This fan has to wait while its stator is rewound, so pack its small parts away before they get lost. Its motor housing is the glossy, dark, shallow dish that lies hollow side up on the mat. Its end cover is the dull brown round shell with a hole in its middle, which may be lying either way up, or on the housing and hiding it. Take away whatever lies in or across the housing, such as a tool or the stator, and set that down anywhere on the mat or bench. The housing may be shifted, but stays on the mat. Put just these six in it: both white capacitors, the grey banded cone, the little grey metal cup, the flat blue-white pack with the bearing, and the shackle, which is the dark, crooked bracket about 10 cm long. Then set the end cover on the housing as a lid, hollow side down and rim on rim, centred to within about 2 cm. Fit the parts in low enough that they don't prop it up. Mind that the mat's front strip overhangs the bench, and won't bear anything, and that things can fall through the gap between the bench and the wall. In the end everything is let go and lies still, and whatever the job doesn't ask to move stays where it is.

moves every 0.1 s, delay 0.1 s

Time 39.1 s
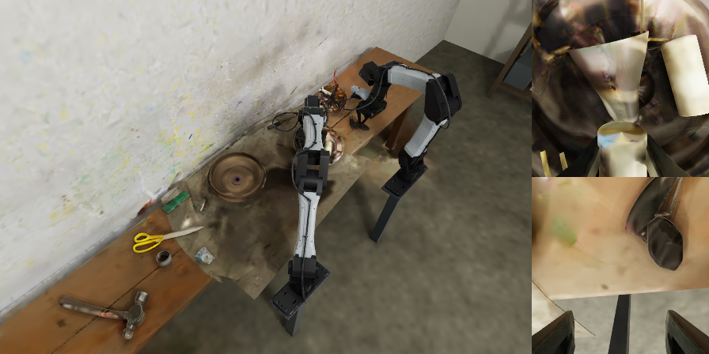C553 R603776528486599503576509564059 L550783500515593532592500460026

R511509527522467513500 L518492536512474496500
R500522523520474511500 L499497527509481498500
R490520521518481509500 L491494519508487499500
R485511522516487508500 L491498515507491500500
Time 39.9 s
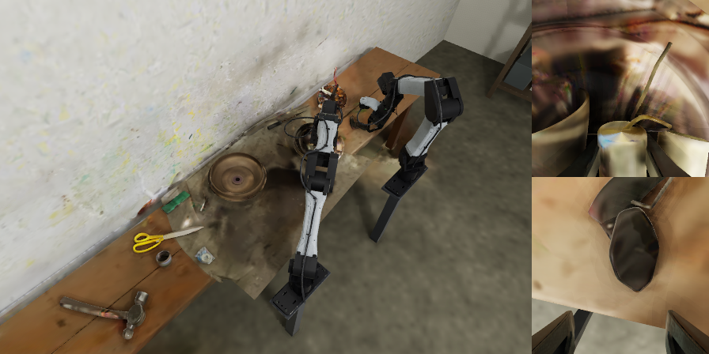C553 R611790531475596509552506585059 L559793509507591540598500482027

R488486515510497506500 L497479508506496499507
R489486514509497506500 L496483505504496499500
R491487512508498505500 L496483505504497499500
R493488509506498504500 L497483505504497499500
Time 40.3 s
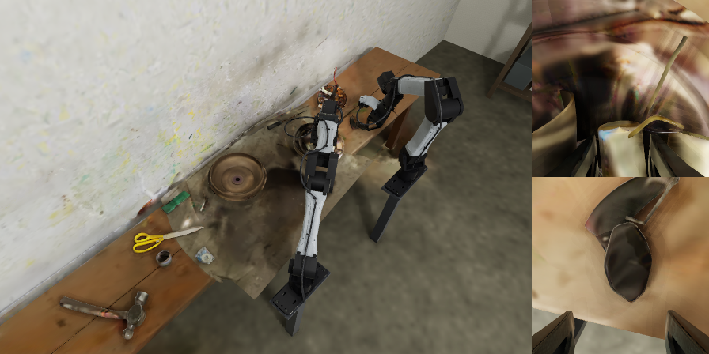C553 R610789534472595512550504586059 L559792509507591541598500483035

R495490507505499502500 L497484505504497499500
R498494505 L497484505504498499500
R499496504 L497484505504498500500
R499497503 L497484505504499500500
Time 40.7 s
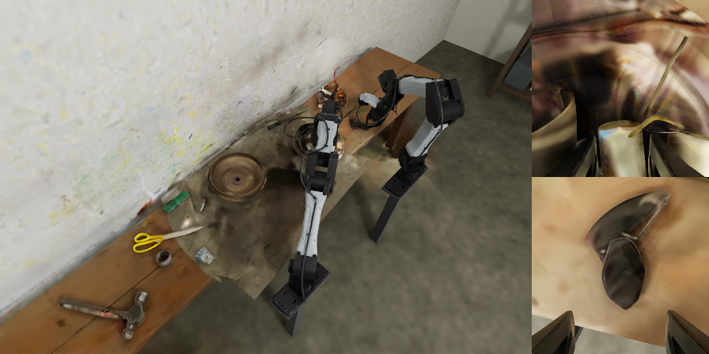C553 R609787535470594516550501587059 L559792509507591541599499484035

R499498502 L497485505504499500500
L497485505504500500500
L497486504504500500500
L498489504503500500500
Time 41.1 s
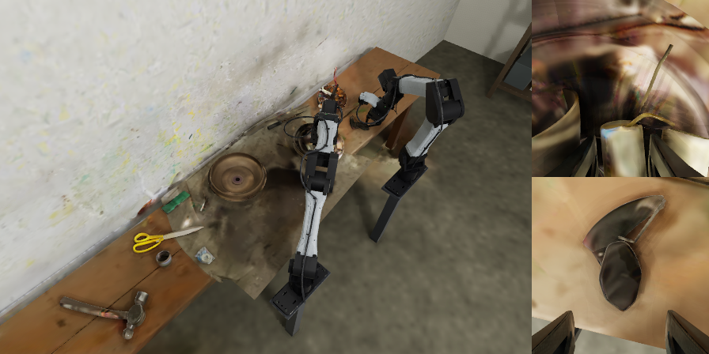C553 R609786536470594516550501587059 L558790510507590543599499485035

L499494503
hold
L501502501
L501502501
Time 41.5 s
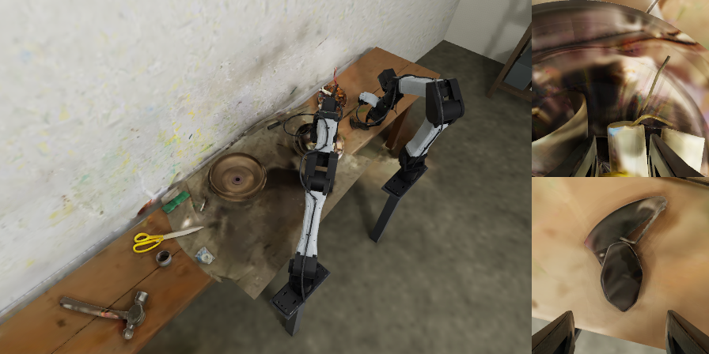C553 R608786536470594516549501587059 L558788510507589544599499486035

L501502501
L501502501
L501502501
L501503500
L501505499
L501506498
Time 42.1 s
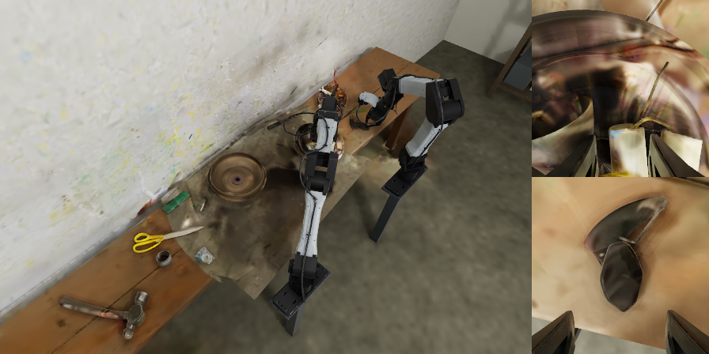C553 R609786536470594516549501587059 L558787511507589545599500486035

L501506498
R497506502498500498500 L501499498500501500500
R494512505497500496500 L501492498501501500500
R491527508496500494500 L500473498504501499500
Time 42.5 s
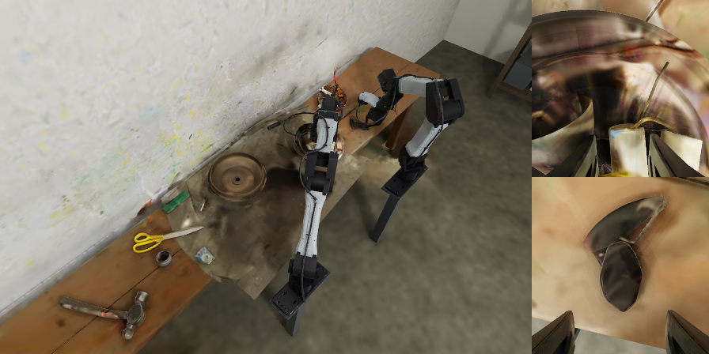C553 R608786536471594516549500587059 L558787511507589545599500486035

R491542509495501493500 L499454497507500499500
R495541506497502494500 L488445486508497499500
R499535504499502497500 L477443475508495499500
R503522501500502499495 L459458459505491499509
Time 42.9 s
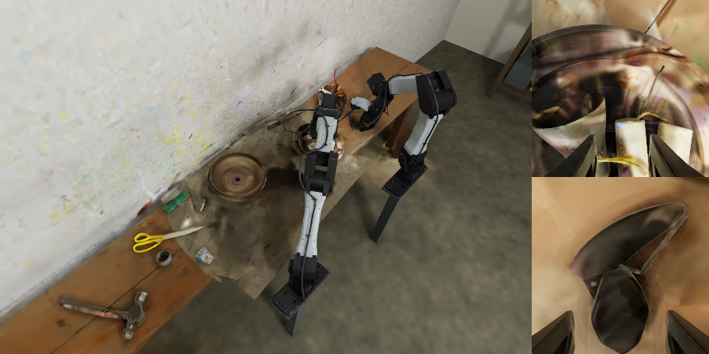C553 R605796538476596512548501588059 L556780509506587548599500487035

R503515499499501499495 L447472453504487499509
R504512497498501499492 L440486448501485499510
R504511495497501499492 L440492447501484499505
R504512494496501499492 L442492447501484498508
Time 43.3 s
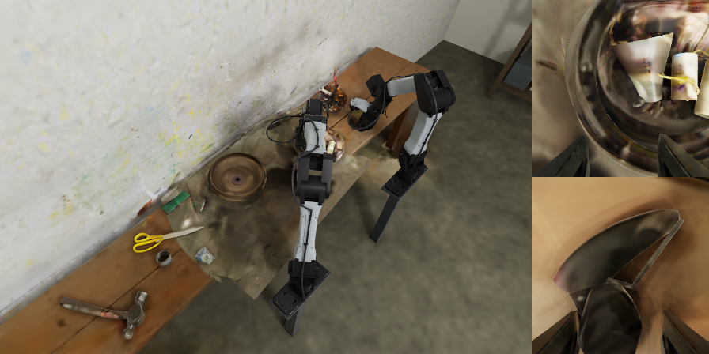C553 R604797540476596515549498587051 L537772491500588548600501500047

R505512493496501498492 L443491446501484499506
R504511493496501498492 L443490445501484499508
R505510493497501498492 L443492444501484499505
R505510494497500498492 L444495442500484499507
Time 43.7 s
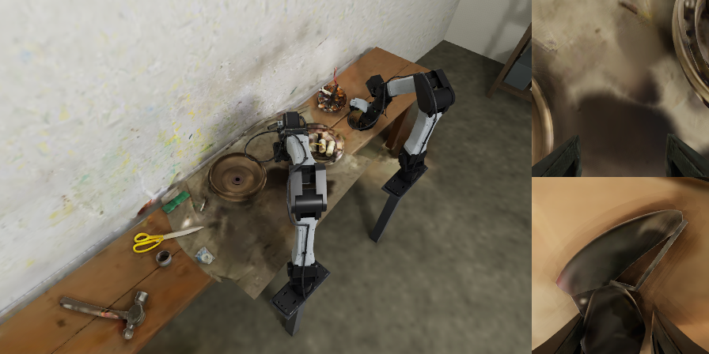C553 R604798540475596514549500587039 L513771471490589545598501521058

R505510495498500498492 L444498441499484498505
R505510494497500497492 L446499441498484498506
R505510494497500497495 L447500439498485497500
R505510494497500497495 L449502438497485496500
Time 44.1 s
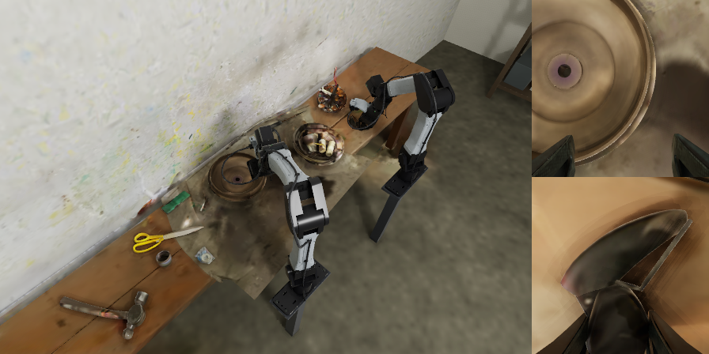C553 R604798540474596514549500587036 L493769454480589542591501540065

R506510494497500497506 L451504436496485496500
R506510494497500497500 L453505437496485495500
R506510494497500497500 L455506437496485494500
R505509494497500497500 L455506438496484494500
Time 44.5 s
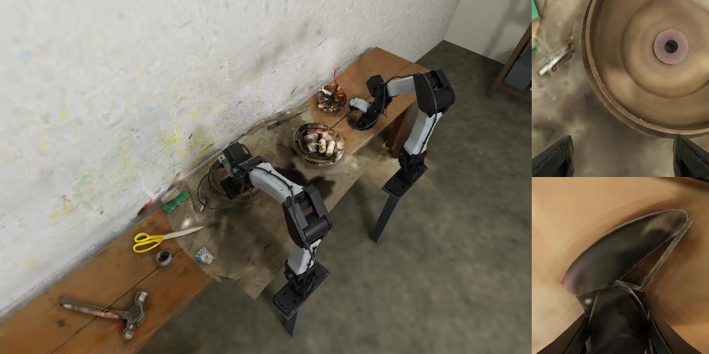C553 R604798540474596514549500587035 L471768434472589535579501561065

R505510494497500497500 L456505439497484493500
R505510494497500497500 L455504442497484493500
R506509494497500497500 L452503446498483493500
R506510494497500497500 L450504448499483493500
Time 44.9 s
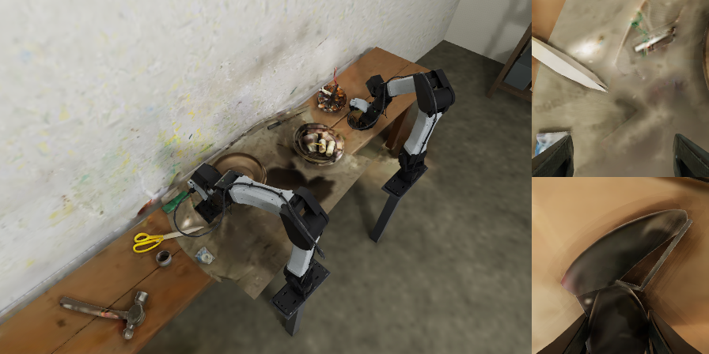C553 R604798540474596514549500587035 L452769412467591524562502579065

R506510494497500497500 L451506448499482493500
R505510494497500497500 L451505448499482493500
R505510494497500497500 L451505449499482493500
R506510494497500497500 L460515457500484493500
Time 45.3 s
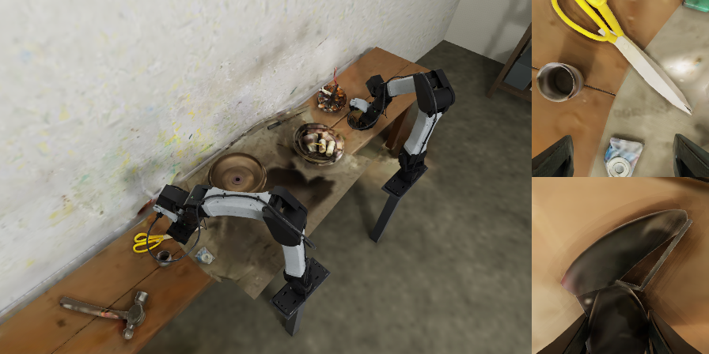C553 R604798540474596514549500587035 L431768393465592514540502592065

R506510494497500497500 L470525465500487493500
R506510494497500497500 L489531482500493493500
R505510494497500497500 L497529496500497495500
R505510494497500497500 L501517504
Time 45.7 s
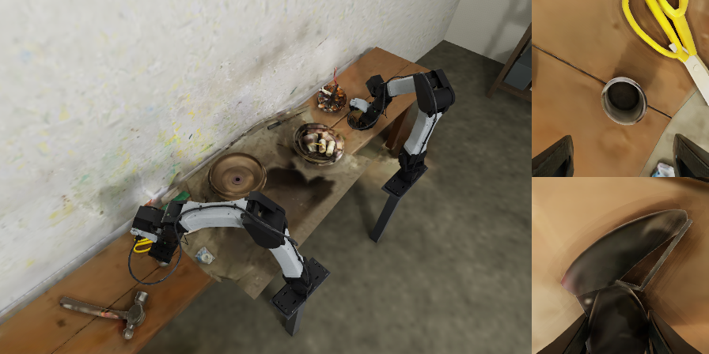C553 R604798540474596514549500587035 L420774380467594508528501596065

R505510494497500497500 L503512505
R506510494497500497500 L505512505501499497500
R506510494497500497500 L506512504501499497500
R506509494497500497500 L507512504501499496500
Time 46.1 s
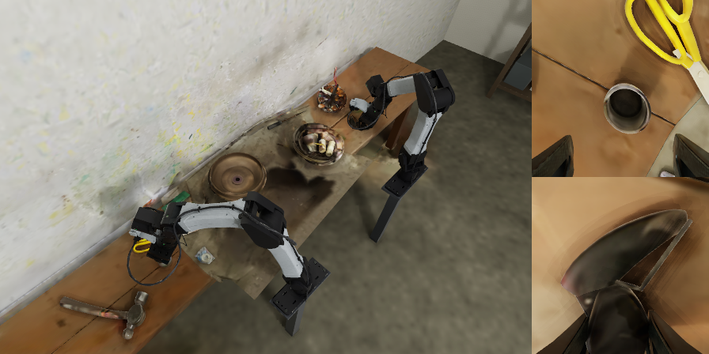C553 R604798540474596514549500587035 L419775380466594508527501596065

R506510494497500497500 L507510504501500496500
R506510494497500497500 L504506504
R505510494497500497500 L503504503
R505510494497500497500 L503503502
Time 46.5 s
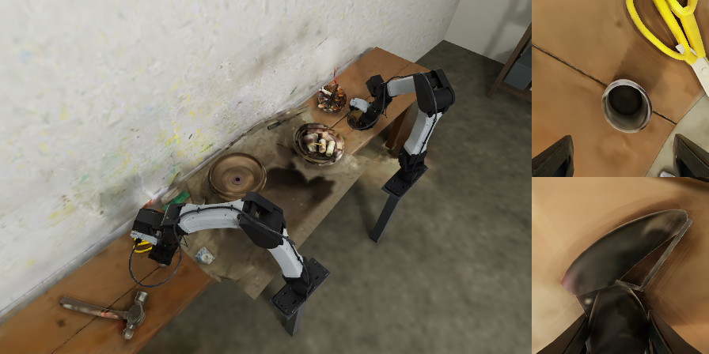C553 R604798540474596514549500587035 L420777380468594508526501597065

R505510494497500497500 L503502502
R506510494497500497500 L503501502
R506510494497500497500 L502501502
R506510494497500497500 L502501501
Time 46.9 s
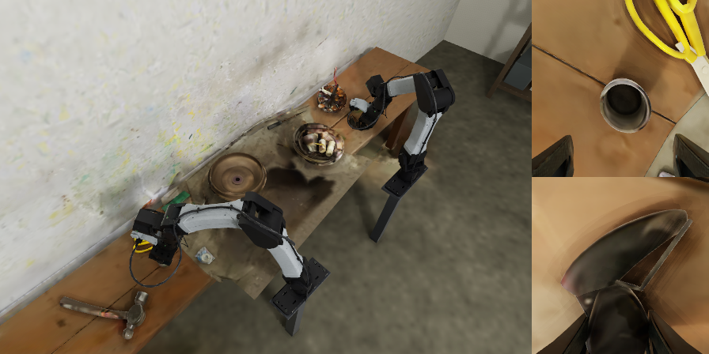C553 R604798540474596514549500587035 L420778381468595508526501597065

R505510494497500497500
R505510494497500497500
R506510494497500497500
R506510494497500497500
R506510494497500497500
R505504494497500497500 L499501500500500502500
R505498494497500497500 L497503500501500504500
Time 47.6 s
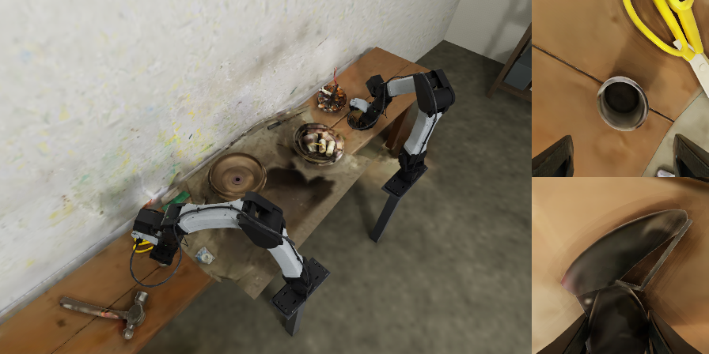C553 R604798540474596514549500587035 L421778381469595509526500596065

R506482494497500497500 L492506502502500510500
R506465494498500497500 L485504503504500517500
R505439496 L478502505506500524500
R501418499501500500500 L471494507507500530500
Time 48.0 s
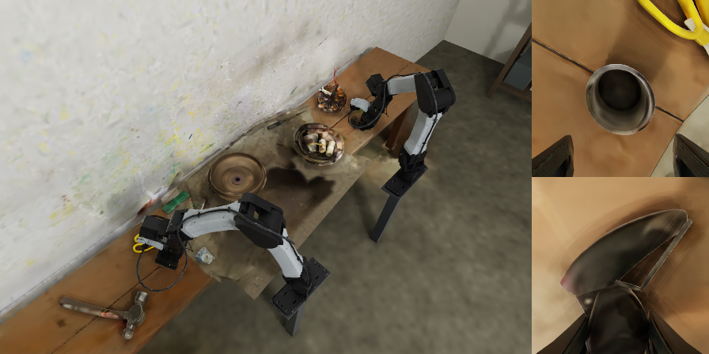C553 R605795538478597511549502587035 L424787381469595509526499596065

R492421492500507500500 L467492507507500529500
R486437478496514498500 L467495506506499525500
R478467460491523495500 L470493505504499520500
R473483454489531494500 L475494504503499515500
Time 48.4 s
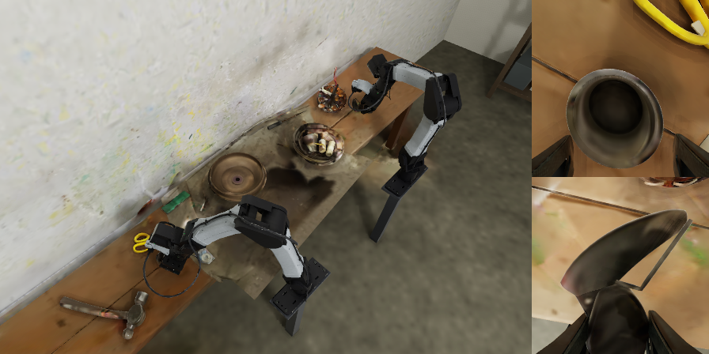C553 R601773538478596515554499584035 L421794382455588513527499596066

R470489457491538494500 L480492503502499511495
R469488463494542495500 L485493502502499508495
R468487468498545496500 L488493501501499506492
R467489470499546497500 L490493500501499505492
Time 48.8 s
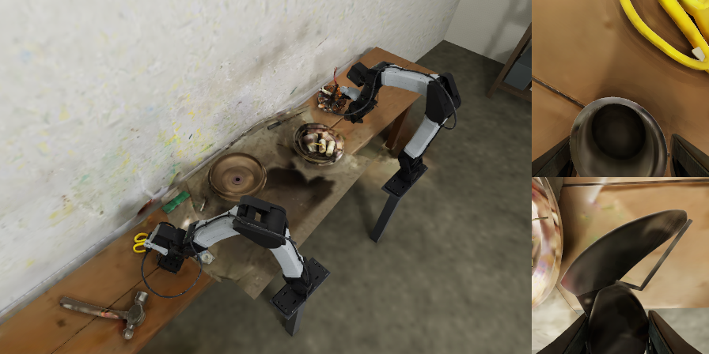C553 R589772523489599509575503566035 L418794382448584514527500596060

R466492470501547498500 L491494500501500504492
R466492470503548498500 L492494500501500504492
R465491471506548500500 L493495501501500504492
R465490471509549500500 L494495501500500503492
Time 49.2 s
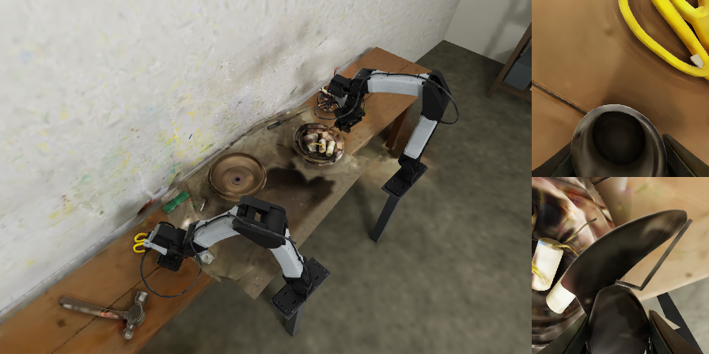C553 R576772511497599510594500534035 L417793383447583515527500596048

R466491472511549501500 L497497501500500502492
R466492473512548501500 L499499500500500501492
R474506480511542501500 L499499499500500500495
R482518486511536500500 L500499499500500500495
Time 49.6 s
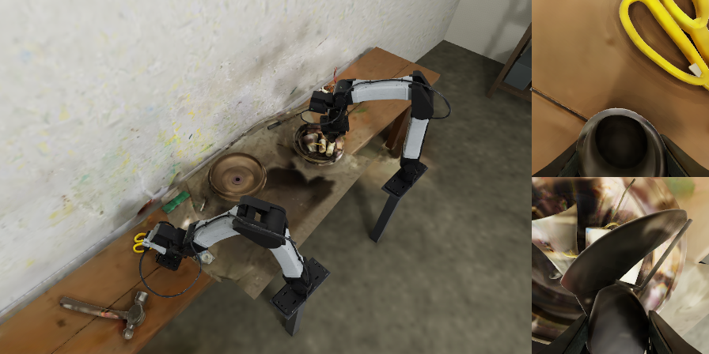C553 R562772499502598517600499494035 L416793383445582515527500596044

R494529497509525500500 L500500500500500500506
R498534503507516500500
R501529507506509501500
R499522507505505501500
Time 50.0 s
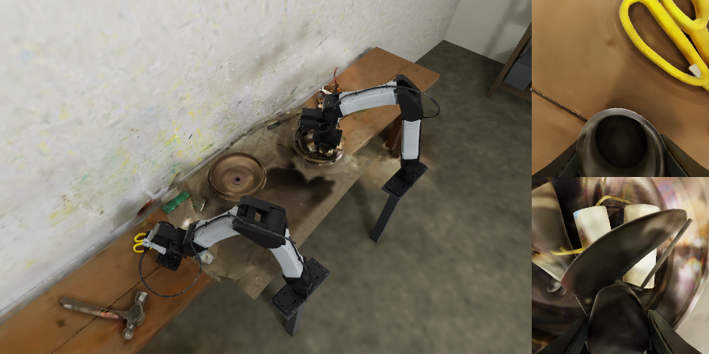C553 R559783495508598520596498471035 L415793383445582515527500596044

R497509507505502502500
R498502507505501501500
R500499506504500500514
R502498505504500499512
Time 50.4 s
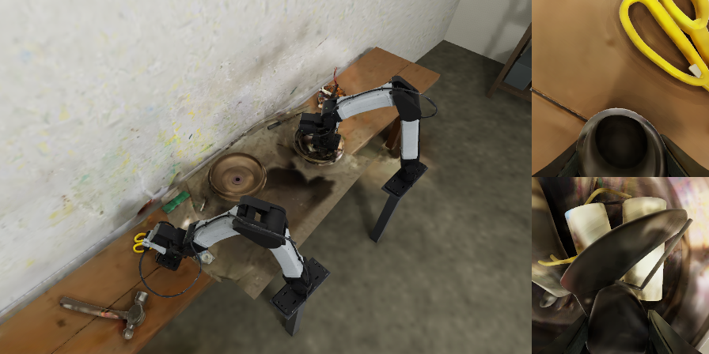C553 R558787495507597521595501468037 L415793383445582515527500596044

R504498505503500498508
R506498504503500497500
R505499503503500497500
R505499502502500498500
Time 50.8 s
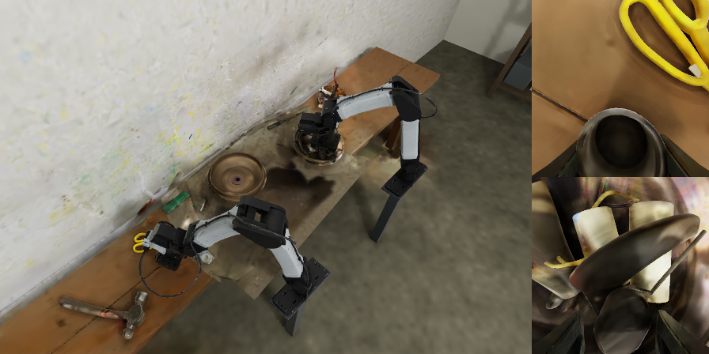C553 R558787496506597524595502468047 L415793383445582515527500596044

R504499501
R503500500
R502500499
hold
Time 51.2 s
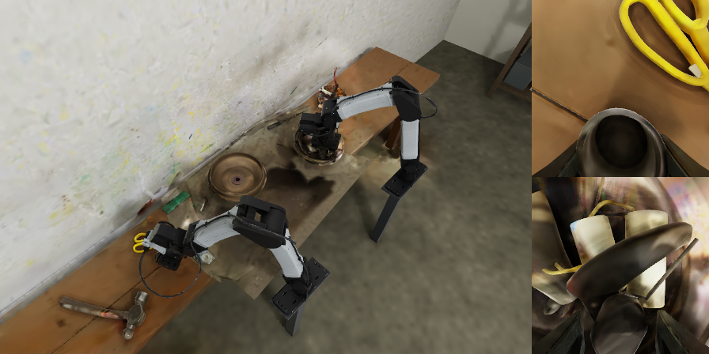C553 R558787497508597525595501468047 L415793383445582515527500596044

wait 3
R500493499 L500494500
R500487499 L500489500
R499468500 L500473500
R497450500 L500457500
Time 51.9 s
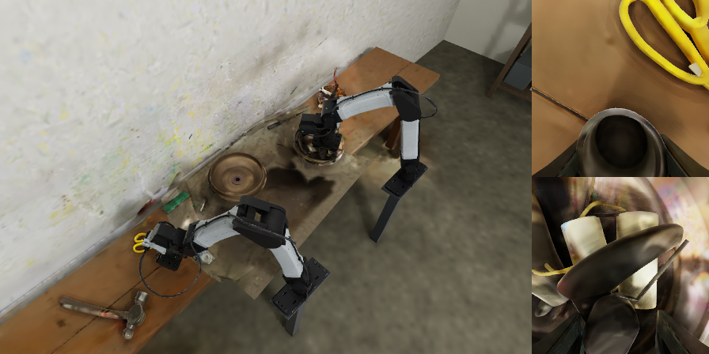C553 R560786497510596524595498468047 L416793383446583515527500596044

R498441503497493505500 L500434503
R505442506494487506500 L504418505500502503500
R515455509489476507500 L522430518500507502500
R517467513485468509500 L541451532500512500500
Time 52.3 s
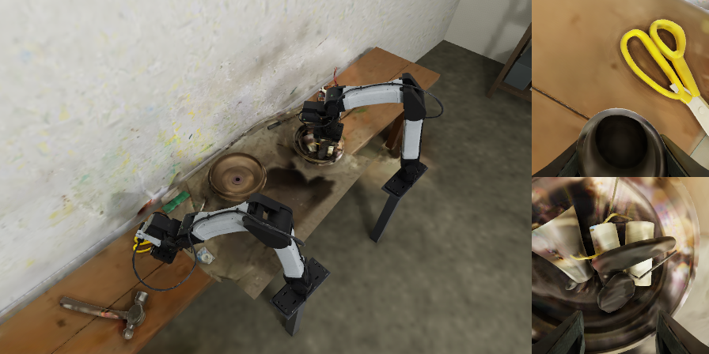C553 R559772498505597523596501474047 L414776384444581516527500596044

R515479513482460511495 L562479547499519496500
R514488510480455512495 L571495555498523495500
R508492508481452515495 L574501556498524496500
R506493507482450517500 L571498556499524498500
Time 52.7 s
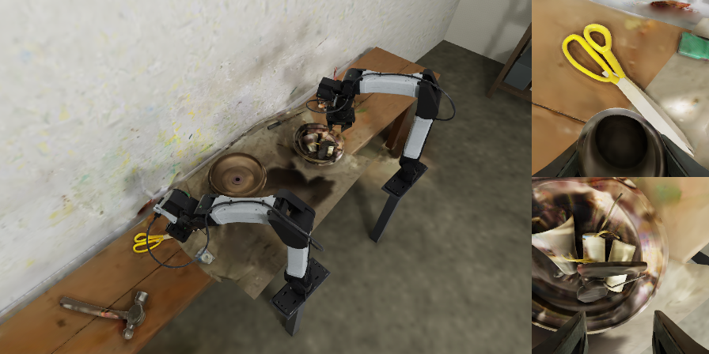C553 R568766505495600506600505501043 L430769400448582526545500589044

R506491507487449521500 L568494555500524500500
R506489508491449524500 L566492554500523501500
R508488509498450528500 L566494554500523501500
R507486511503450532500 L566495553500522501500
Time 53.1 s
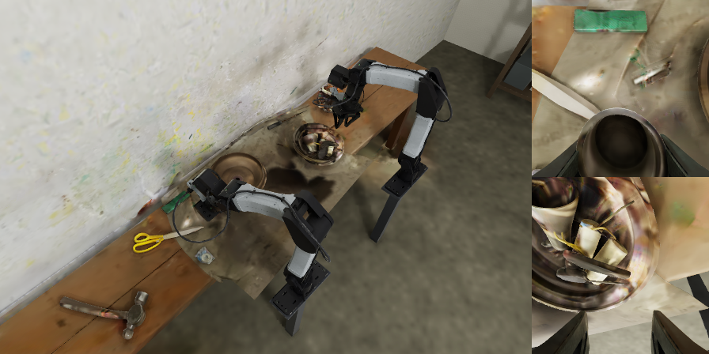C553 R574767511482597485588523543042 L455768423460582541571499570045

R507485513509452535495 L564496551500520501500
R505483516513453539495 L563496550500518501500
R503483518518456542500 L560495550500516502500
R502483518521458544500 L558495551501515502500
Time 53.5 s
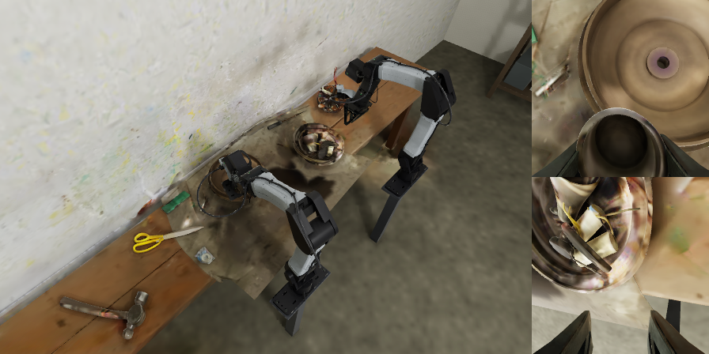C553 R581766515466592480562538569037 L476769440472582550586498551045

R500482518524460545500 L555494554502514502500
R499480519527462546500 L552491558503513503500
R498479518528466547500 L551488560505513503500
R498479517528468547500 L552487562506512503500
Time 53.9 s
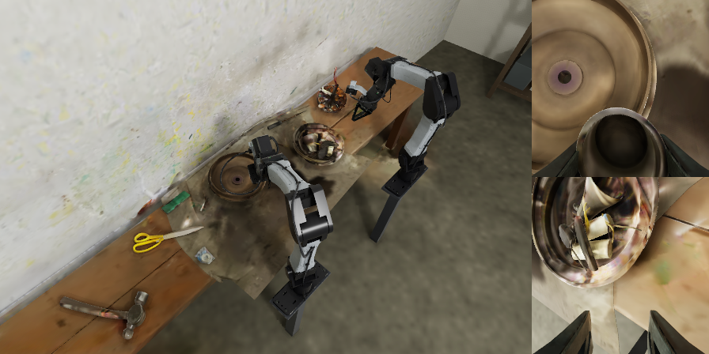C553 R588765522440577480518538591037 L500770460485583554596498529045

R498480515527472545500 L552488561506512503500
R498482514525474543500 L553489562506512503500
R498482510522479538500 L554489562506511503500
R498480508520483535500 L554489562506511502500
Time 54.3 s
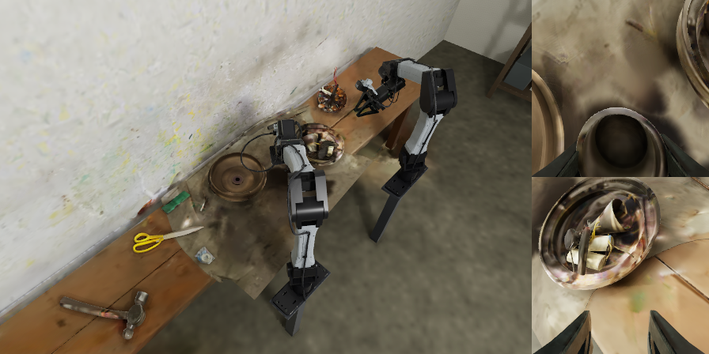C553 R590765526424561477489523597037 L518770477494581558599498513045

R496478508517489528500 L555489562506511502500
R495477508514493523500 L555490561505511502500
R494478507510497517500 L556492559504511502500
R495481507506499514500 L557495556502512502500
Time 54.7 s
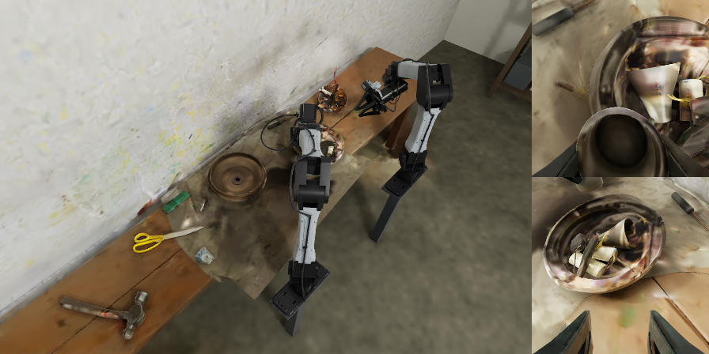C553 R591764526417548473473507596037 L538769499503577563600498498045

R495483507503501511500 L553500549501512503500
R496484508502502510500 L548504543499512503500
R496485508502502509500 L533519527495509504500
R496487507501502507500 L522531515491507504500
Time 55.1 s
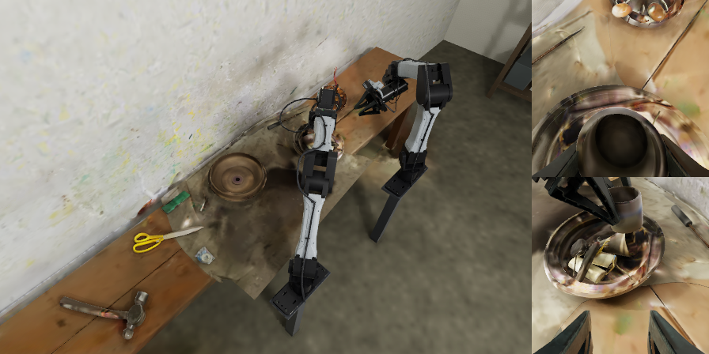C553 R590762527415545473470502596037 L557768518511574567599499486045

R497491504500502505500 L508545499487504504500
R498495501499501503500 L502550494486503504500
R499498501 L499541490489502504500
L499527494494501503500
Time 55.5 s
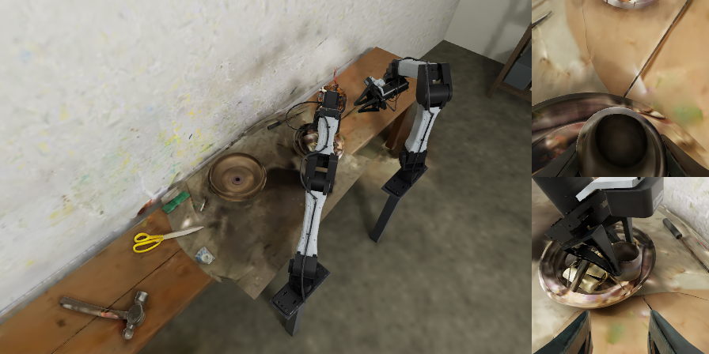C553 R590759528412540474472500596037 L561781521512580559598499482045

L499513495498501502500
L497512496498501502500
L497508494497501502514
L497503493497501502512
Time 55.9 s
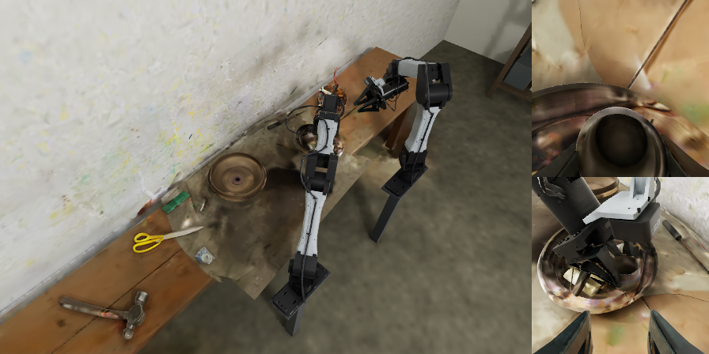C553 R589759528412540474472500596037 L561785522511580558598499482049

L498503493497501502507
L498502494497501502500
L499498495
L499497497
